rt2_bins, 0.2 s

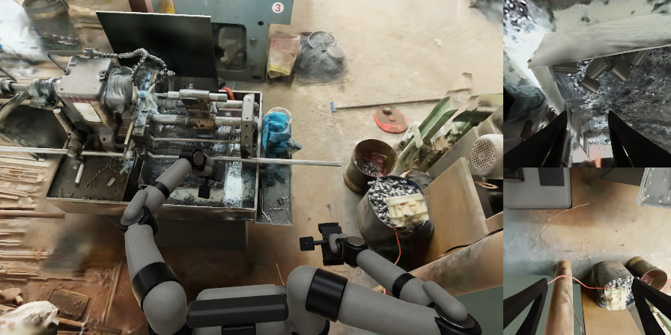R 216 -292 144, 13 7 -99, 99 0 13, 89. L 542 95 104, 28 -5 -96, 27 96 3, 43. Camera -38 -24 1223, 47 -3 -88, -6 -100 0

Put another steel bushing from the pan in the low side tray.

0 128 128 128 128 128 128 4 128 128 126 128 128 128 129
